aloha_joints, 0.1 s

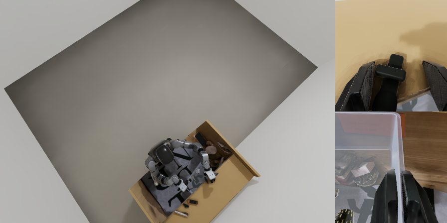R joints -67 -12 9 -16 83 68 -74, 383 -5 295, 93 23 -29, 24 -97 -1, 4. L joints -94 63 -18 20 -81 78 13, 419 179 379, 88 -26 -39, -27 -96 3, 53. Camera 28 34 1730, -21 15 -97, 59 80 0
[-1.643, 1.102, -0.319, 0.356, -1.415, 1.364, 0.218, 0.65, -1.163, -0.215, 0.162, -0.277, 1.449, 1.187, -1.296, 0.05]

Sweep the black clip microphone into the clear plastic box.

[-1.627, 1.153, -0.325, 0.257, -1.429, 1.391, 0.007, 0.64, -1.163, -0.215, 0.162, -0.277, 1.449, 1.187, -1.296, 0.00]
